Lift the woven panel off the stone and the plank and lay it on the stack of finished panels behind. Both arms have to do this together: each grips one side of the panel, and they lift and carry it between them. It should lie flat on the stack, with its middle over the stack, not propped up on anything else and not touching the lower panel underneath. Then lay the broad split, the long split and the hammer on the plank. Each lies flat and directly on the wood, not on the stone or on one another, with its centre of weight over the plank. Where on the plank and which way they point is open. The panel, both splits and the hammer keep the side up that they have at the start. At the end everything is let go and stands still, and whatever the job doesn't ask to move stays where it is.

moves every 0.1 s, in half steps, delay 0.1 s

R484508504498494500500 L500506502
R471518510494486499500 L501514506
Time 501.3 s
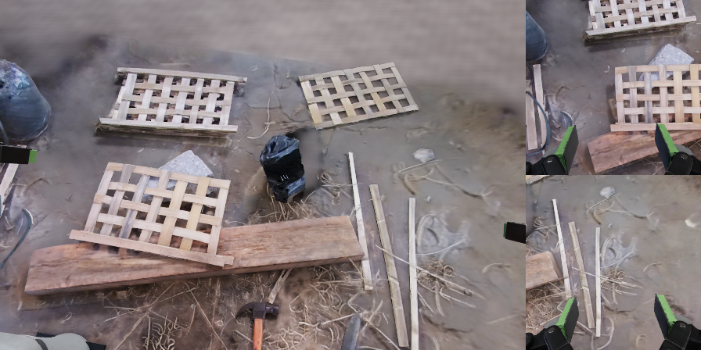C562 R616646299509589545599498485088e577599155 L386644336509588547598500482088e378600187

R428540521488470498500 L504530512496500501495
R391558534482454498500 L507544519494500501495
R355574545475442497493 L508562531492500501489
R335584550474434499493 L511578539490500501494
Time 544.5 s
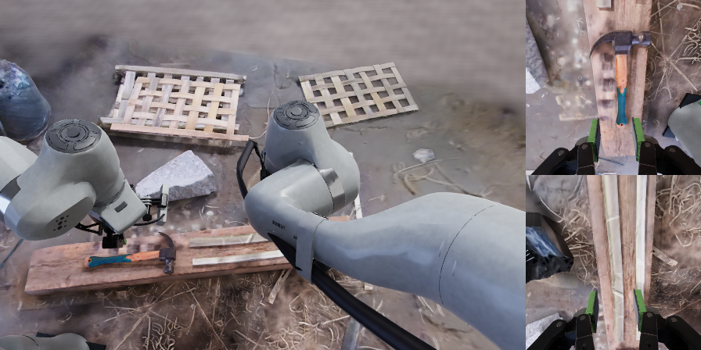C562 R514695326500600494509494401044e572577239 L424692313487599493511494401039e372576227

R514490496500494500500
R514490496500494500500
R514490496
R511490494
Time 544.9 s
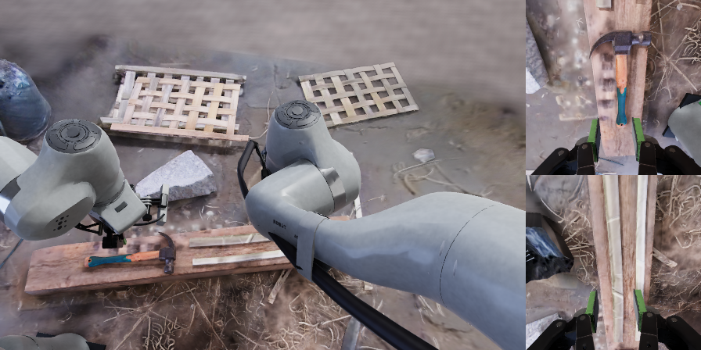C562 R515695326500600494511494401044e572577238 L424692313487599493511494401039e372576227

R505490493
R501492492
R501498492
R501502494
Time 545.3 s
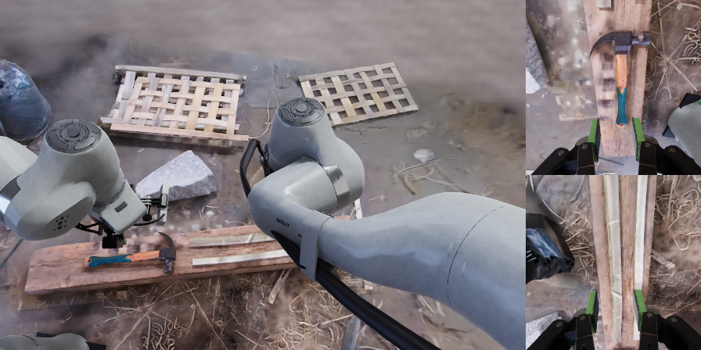C562 R515694325500600494512494401044e573577238 L424692313487599493511494401039e372576227

R502504498
R502502502
R501502504
R499500506
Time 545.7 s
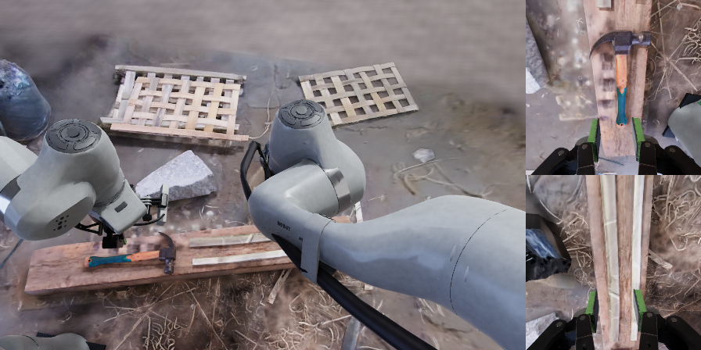C562 R516694325500600494512494401044e573577237 L424692313487599493511494401039e372576227

R499500504
R499500504
R499500504
R499500504
R499500504
R499500504
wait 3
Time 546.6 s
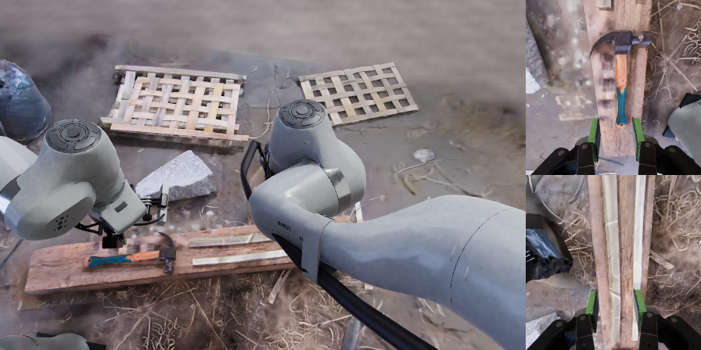C562 R516694325500600494512494401044e573577237 L424692313487599493511494401039e372576227

hold
hold
hold
hold
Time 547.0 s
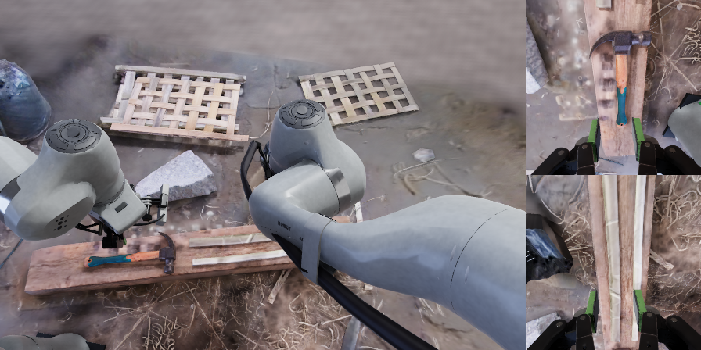C562 R516694325500600494512494401044e573577237 L424692313487599493511494401039e372576227

hold
hold
hold
hold
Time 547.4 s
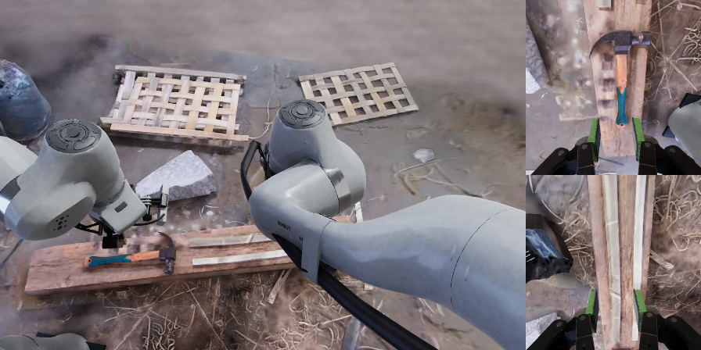C562 R516694325500600494512494401044e573577237 L424692313487599493511494401039e372576227

done
